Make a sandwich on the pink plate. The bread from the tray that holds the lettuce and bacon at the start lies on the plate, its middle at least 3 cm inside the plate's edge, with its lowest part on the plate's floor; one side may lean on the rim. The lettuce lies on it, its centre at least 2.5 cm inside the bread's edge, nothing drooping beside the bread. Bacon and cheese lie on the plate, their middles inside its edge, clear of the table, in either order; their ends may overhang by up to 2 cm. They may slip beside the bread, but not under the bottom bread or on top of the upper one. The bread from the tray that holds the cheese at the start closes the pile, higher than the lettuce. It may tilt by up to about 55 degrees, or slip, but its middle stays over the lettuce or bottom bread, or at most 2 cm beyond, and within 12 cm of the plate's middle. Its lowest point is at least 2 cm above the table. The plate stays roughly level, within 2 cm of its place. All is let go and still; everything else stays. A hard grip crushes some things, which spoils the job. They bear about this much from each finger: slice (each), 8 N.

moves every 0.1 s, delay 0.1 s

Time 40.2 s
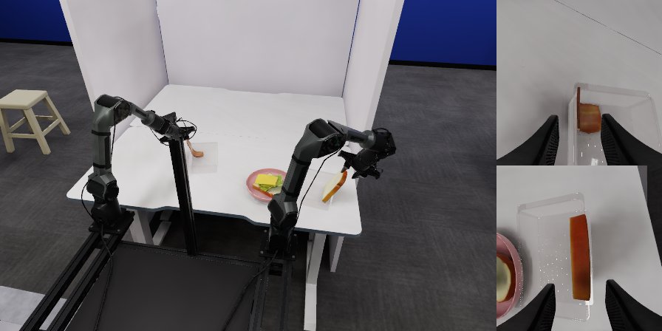C536 R589688495475585546585542469040 L423697574521569569593464508034

R491525511 L510523514
R491523512 L509522514499501499500
R492519510 L507518512
R494516509 L505515511500500501500
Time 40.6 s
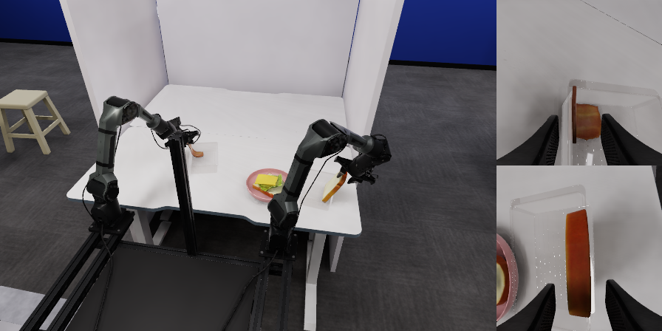C536 R587695498473585546585543470040 L427706577524571567592462507034

R496510507501501499476 L502508508500499501472
R497506505500501499476 L500503505501499501472
R498503504500500499487 L499499504501499501484
R498502504 L498499503
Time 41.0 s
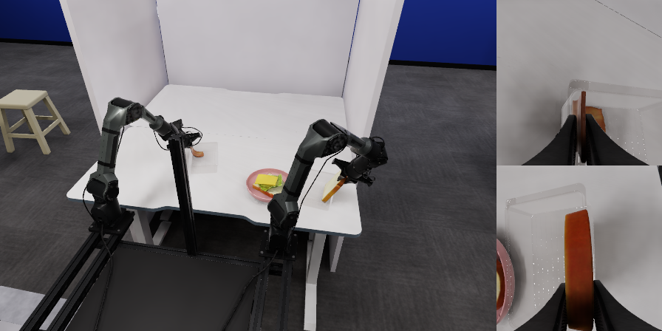C536 R586698499474585546585543470018 L427709579523572566592463508005

R498502503 L499498503
R498502503 L499498503
R499502502 L499498503
R498494501 L499490502502500500500
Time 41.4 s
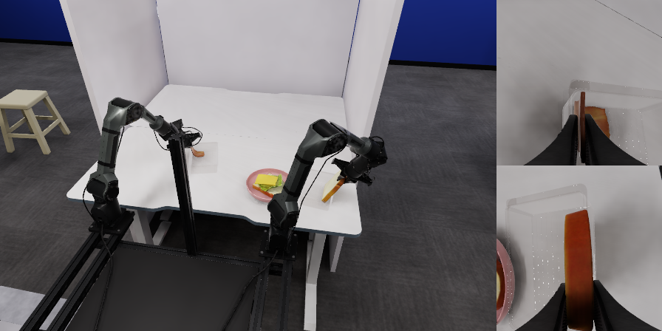C536 R586698499474585546585543470017 L427709579523572566593463508004

R497485499501501500500 L498482502503500499500
R498476498501502499500 L498473501504500498500
R498468496 L498465500505500497500
R496464495501501498500 L499464498505501497500
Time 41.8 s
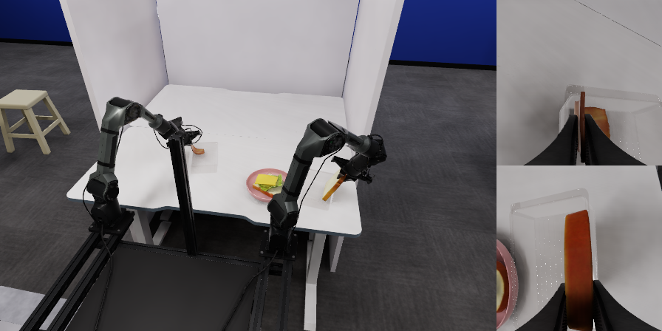C536 R586695500476585547585542469017 L428704580524569568592462506004

R497463494 L498467496504501497500
R498467494501500498500 L499473495503501497500
R499471495501500498500 L499477494502501498500
R500480496 L499486494
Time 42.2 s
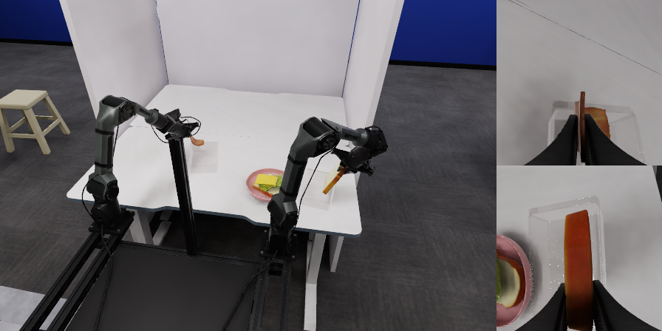C536 R584685499477585548586541469017 L427694580526564572591459504004

R501487496 L499493495
R501491496 L500498495
R501493496 L500500495
R501493497 L500499496
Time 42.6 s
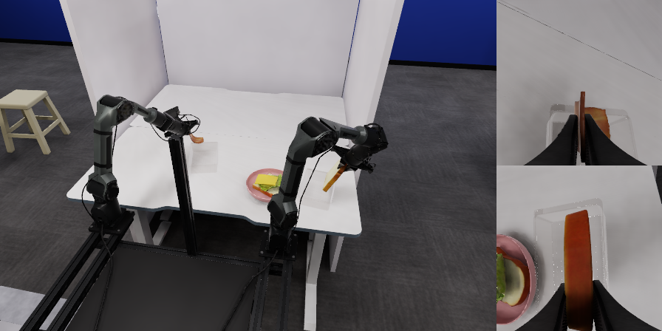C536 R584683499478585548586540469017 L427691580526564573591459503004

R502493497 L500499496
R502494497 L501499497
R501496498 L500499498
R500498499
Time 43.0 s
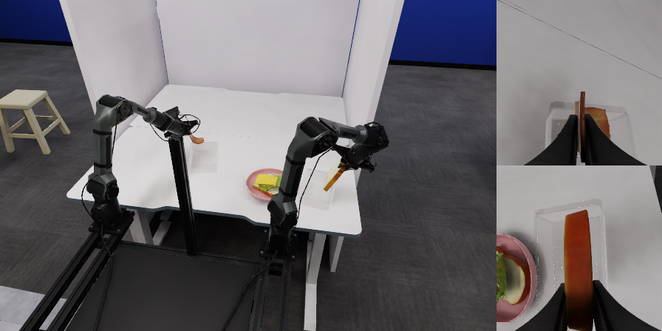C536 R584681498478585548586540469017 L427691579527564572591459503004

hold
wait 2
R497499501501501501500 L507498495503504503500
R493498502502501501500 L513496490507507506500
R491498502502501502500 L522494485511511509500
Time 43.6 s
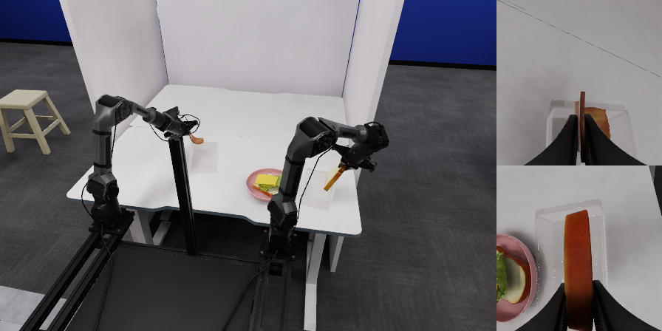C536 R584681498478585549586540469017 L428691578527564572592460501004

R491499502502501502500 L530491483514513510500
R491500503503501503500 L534490481516515511500
R491501503503501503500 L535489480517515511500
R491501503503501503500 L536490480518515511500
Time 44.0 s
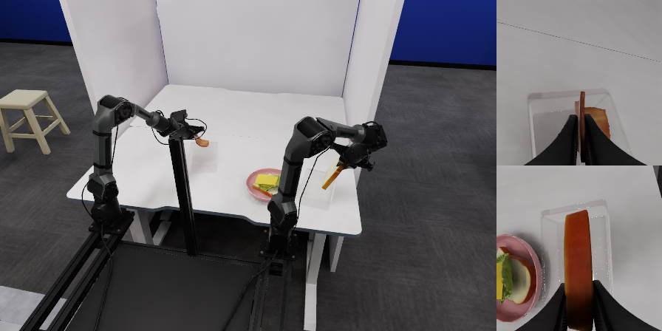C536 R582680498478584550586541469017 L436690572532558575594471482004

R491501503503501503500 L536490480518515511500
R490501503503500502500 L536491480518515512500
R490501503503500502500 L536494479518516513500
R490501503503500502500 L536496478517516513500
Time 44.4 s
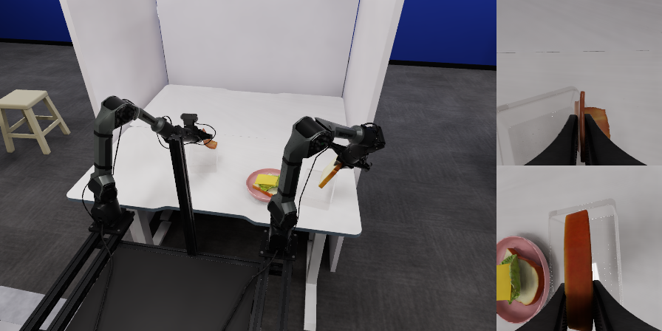C536 R580679499476582552584544469017 L448687565539549578592487462004

R490501504503501502500 L536499478517516513500
R489501504503501503500 L537500478517515513500
R489501504504501503500 L537500477517515513500
R489501504504501503500 L537500477517516513500
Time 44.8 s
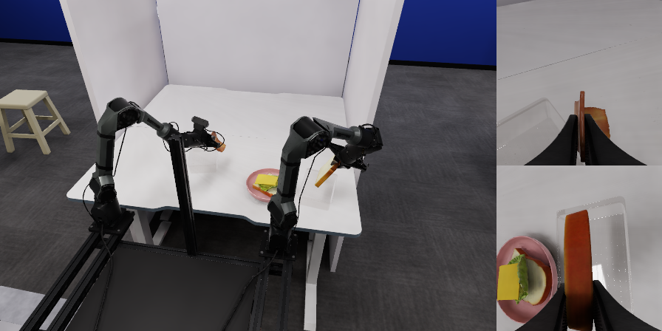C536 R577679499474580554583547470017 L459686558546542578584507446004

R488501505504501503500 L537499477517516513500
R488501505504501503500 L538497478517516512500
R488501505504501503500 L539496477518516512500
R489502504504501502500 L539495477518516511500
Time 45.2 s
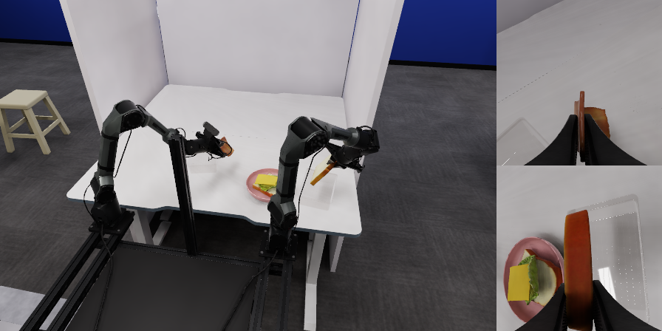C536 R573678500472577557581551470017 L469687550555537575570528435004

R489502504503501502500 L539496477518516511500
R489502505503501502500 L540496477518516511500
R489502505503501503500 L540496477517516511500
R488502505504501503500 L540497476517516511500
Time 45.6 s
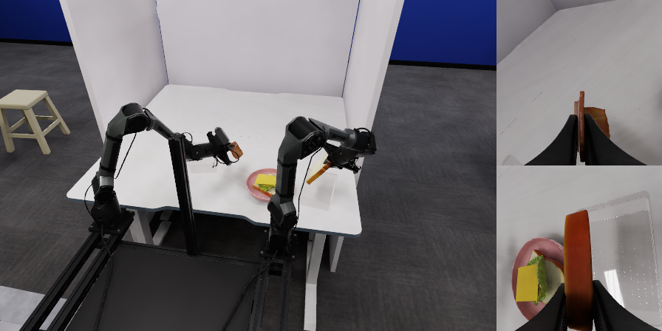C536 R570678500471575560579554471017 L481687543563533570552549430004

R488502505504501503500 L539497476517516511500
R488502505503501503500 L539499475517516511500
R489502505503501502500 L539500474517516512500
R490503505503501502500 L539502473516516512500
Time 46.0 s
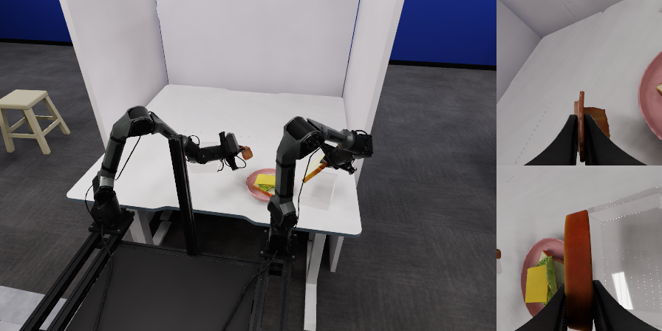C536 R567678501469572562576558471017 L492686536571530564533567433004

R490503504503501502500 L539503473516517512500
R491503504503500502500 L539503473516517512500
R491502504502500502500 L539504473516517512500
R491502504502500502500 L538506473516516512500
